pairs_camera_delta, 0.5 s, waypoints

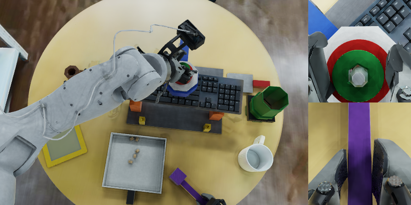R 157 329 831, -59 -37 72, 70 -68 22, 22. L 94 -107 719, 56 -19 81, 62 74 -26, 47. Camera 918, 0 -31 -95

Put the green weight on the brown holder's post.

R: position x=+0 y=+0 z=+0 rotation rx=-0.2 ry=+0.2 rz=-0.1 grip=-22 | L: position x=+1 y=-7 z=-16 rotation rx=+0.0 ry=+0.1 rz=+0.1 grip=-46
